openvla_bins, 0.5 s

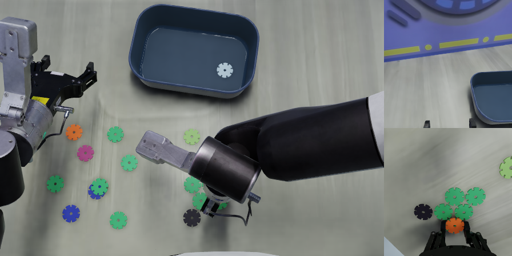R 46 126 831, 1 27 96, 49 -84 23, 32. L -212 -103 762, 14 -62 78, 99 16 -4, 69. Camera 858, -1 -28 -96

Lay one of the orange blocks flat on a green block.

127 129 132 128 128 128 88 128 128 128 128 128 128 255
